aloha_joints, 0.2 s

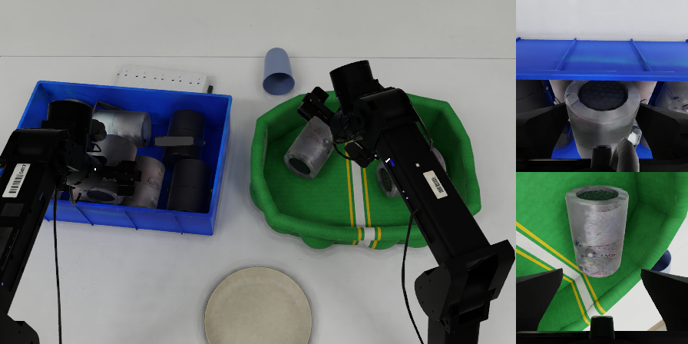R joints 18 121 122 -61 1 55, 490 -130 118, 48 17 -86, 48 77 42, 88. L joints 0 98 90 -63 1 3, 381 284 107, 33 -3 -94, 8 100 -1, 76. Camera -33 -5 862, 50 1 -86, 1 -100 -1
[-0.006, 1.716, 1.572, -1.106, 0.019, 0.045, 0.86, 0.313, 2.118, 2.128, -1.058, 0.021, 0.959, 1.00]

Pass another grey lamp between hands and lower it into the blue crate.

[-0.007, 1.716, 1.572, -1.106, 0.019, 0.045, 0.40, 0.313, 2.118, 2.128, -1.059, 0.022, 0.959, 1.00]
